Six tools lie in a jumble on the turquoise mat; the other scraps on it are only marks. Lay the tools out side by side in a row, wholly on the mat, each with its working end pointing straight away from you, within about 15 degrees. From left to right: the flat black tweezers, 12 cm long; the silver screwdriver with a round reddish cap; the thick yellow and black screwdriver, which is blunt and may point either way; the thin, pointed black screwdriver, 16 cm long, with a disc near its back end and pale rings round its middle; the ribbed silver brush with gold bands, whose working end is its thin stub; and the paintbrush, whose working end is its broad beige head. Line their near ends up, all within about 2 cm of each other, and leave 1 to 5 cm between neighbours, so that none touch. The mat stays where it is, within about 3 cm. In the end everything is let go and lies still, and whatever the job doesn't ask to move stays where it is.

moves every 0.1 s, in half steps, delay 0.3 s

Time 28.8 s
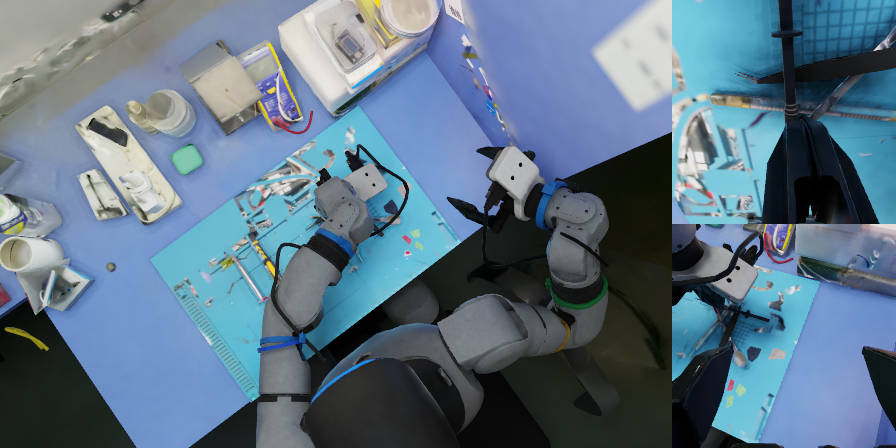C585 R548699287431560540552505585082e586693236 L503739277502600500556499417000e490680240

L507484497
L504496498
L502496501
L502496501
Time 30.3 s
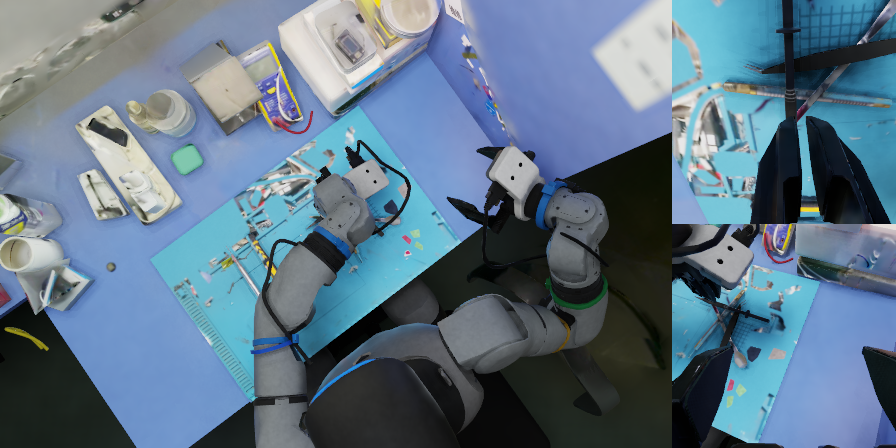C585 R548699287431560540552505585082e586693236 L503733278504600503558500418014e487678241

L504524508507502497500
L504522505
L502518501
L500508503
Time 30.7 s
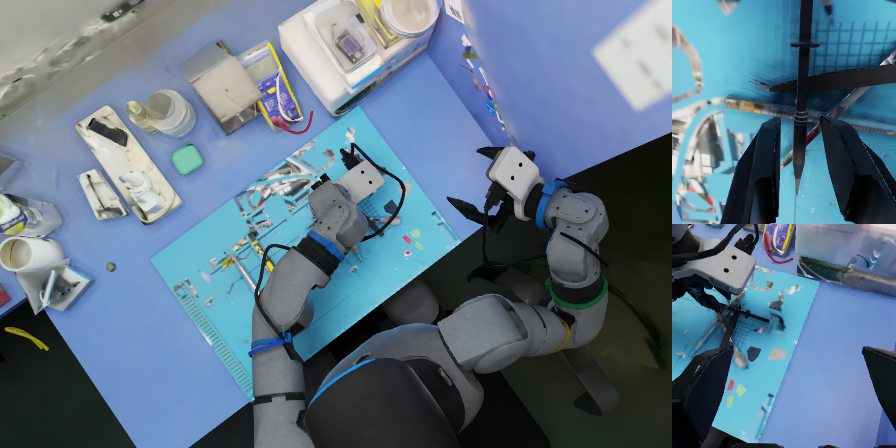C585 R548699287431560540552505585082e586693236 L503739280508599509561502421024e486683239

L502504501
L502504501
L503502500500502503476
L503502500500502503476
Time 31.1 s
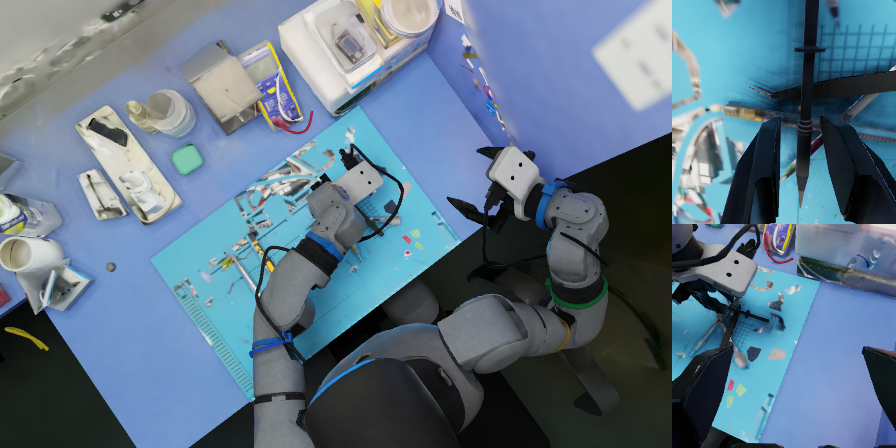C585 R548699287431560540552505585082e586693236 L503741280509599510561503421024e486684239

L503502500502502501487
L501502498500500500487
L503500500500500500488
L498490499
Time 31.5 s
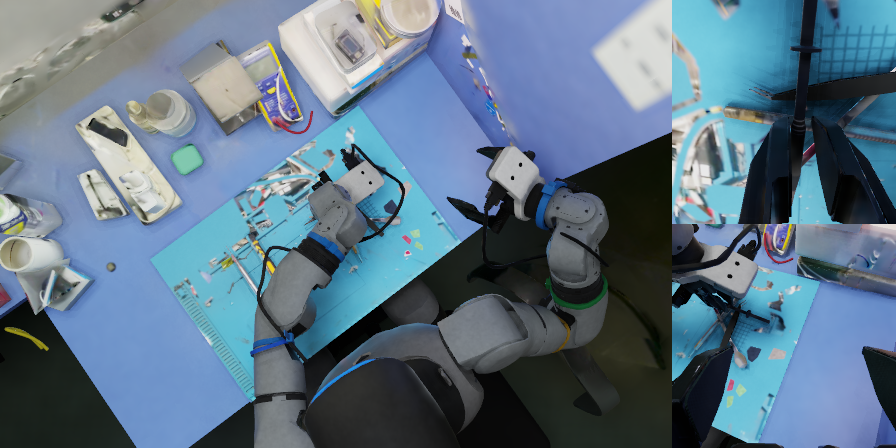C585 R548699287431560540552505585082e586693236 L503741280508599511561503420013e486684239

L498480499
L503462500
L506452499
L506466499
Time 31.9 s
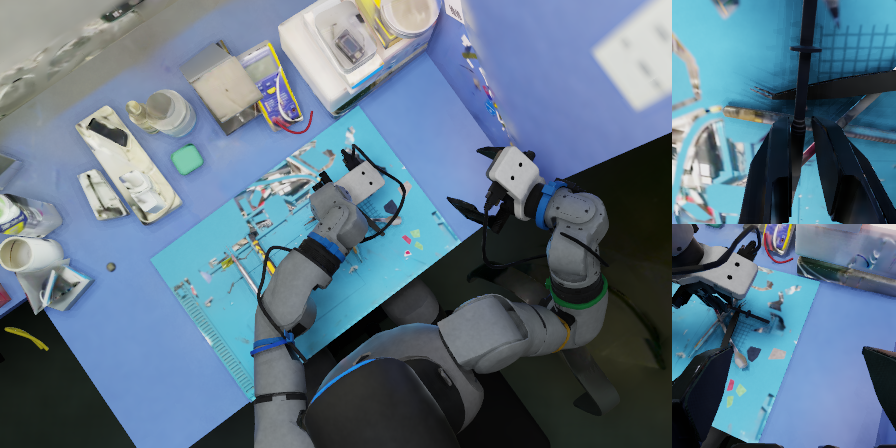C585 R548699287431560540552505585082e586693236 L503741280507599511560504420013e486683239

L507484497
L504496498
L503496500
L502496501
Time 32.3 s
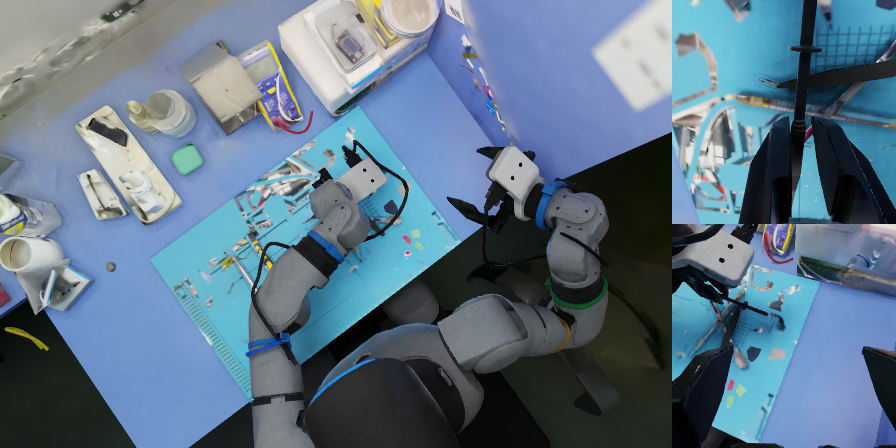C585 R548699287431560540552505585082e586693236 L503735280507599511560505420013e485680240

L502496501
hold
hold
hold
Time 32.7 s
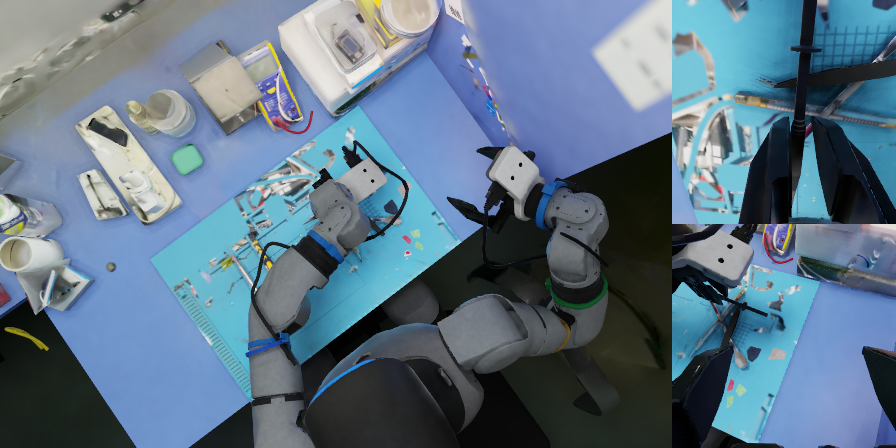C585 R548699287431560540552505585082e586693236 L504735280508599511560504420013e485680240

hold
L491500496500514500490
L484502491500528500490
L477504488500540500490
L482504484500546500490
L483504483498548499490
